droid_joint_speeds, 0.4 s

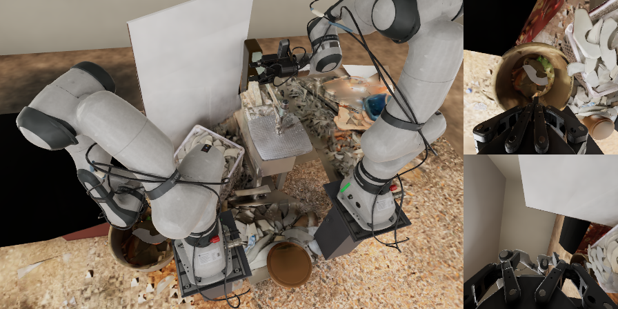R joints 8 12 -5 -138 97 95 -73, 484 -18 281, 11 99 -4, 21 -6 -98, 78. L joints 52 43 -5 -153 -12 190 46, 212 533 -131, -4 -9 -100, 22 -97 8, 1. Camera -361 316 990, 56 -18 -81, -29 -96 1

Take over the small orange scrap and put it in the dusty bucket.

[0.00, 0.00, 0.00, 0.00, 0.01, 0.00, 0.00, 0.13, 0.01, 0.90, 0.02, 0.74, 0.03, 0.16, 0.01, 1.00]
